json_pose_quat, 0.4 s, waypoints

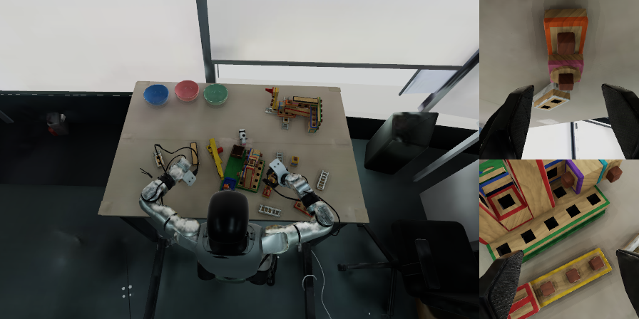R 327 -152 82, 50 51 -70, 71 -70 -1, 74. L 327 281 58, 24 41 -88, -87 50 0, 54. Camera -180 -18 1139, 48 0 -88, 4 -100 2
{"right": {"position": [0.327, -0.152, 0.082], "rotation": [0.152, -0.851, -0.354, -0.357], "gripper": 0.074}, "left": {"position": [0.327, 0.281, 0.058], "rotation": [0.213, -0.486, 0.839, 0.122], "gripper": 0.054}}

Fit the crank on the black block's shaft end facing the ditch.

{"right": {"gripper": 0.076}, "left": {"position": [0.338, 0.295, 0.013], "rotation": [0.224, -0.487, 0.834, 0.132], "gripper": 0.053}}
